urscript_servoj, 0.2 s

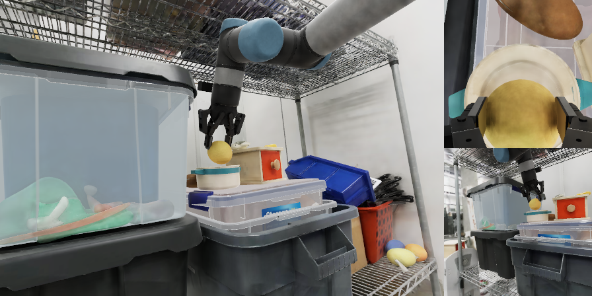R joints -186 -59 58 -114 -86 -11, 815 67 374, 43 3 -90, 9 -100 1, 50. Camera 276 345 287, 88 -47 12, -46 -88 -8
servoj([-3.2457, -1.0374, 1.0085, -1.9846, -1.4981, -0.1854])
rq_move(104)

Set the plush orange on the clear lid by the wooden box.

servoj([-3.2507, -1.0470, 1.0149, -1.9905, -1.4921, -0.1823])
rq_move(224)
